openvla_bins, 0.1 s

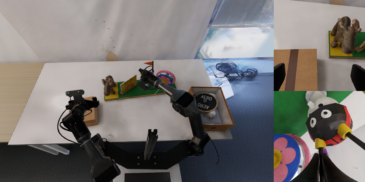R 95 -106 1024, 19 -11 98, -80 -59 10, 5. L -281 51 786, -11 -28 95, 99 -12 7, 93. Camera 966, -1 -55 -84

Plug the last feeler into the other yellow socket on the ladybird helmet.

128 128 128 128 126 125 0 128 128 128 128 128 128 254
